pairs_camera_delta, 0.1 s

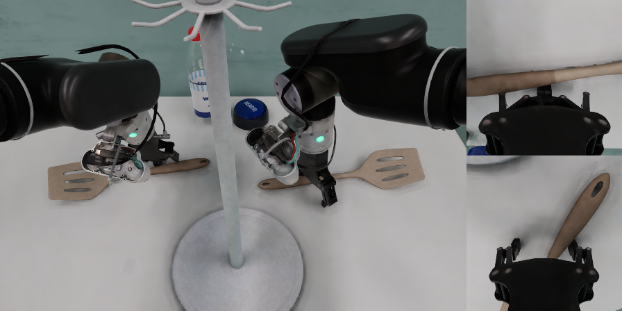R 152 58 604, 19 61 77, -49 -62 61, 70. L -156 11 659, 3 40 91, -100 4 1, 0. Camera 501, -4 -68 -73

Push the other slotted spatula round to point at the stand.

R: position x=+6 y=+7 z=-7 rotation rx=-0.1 ry=-1.1 rz=-0.9 grip=-1 | L: position x=+6 y=+13 z=-12 rotation rx=-4.4 ry=-3.7 rz=-5.1
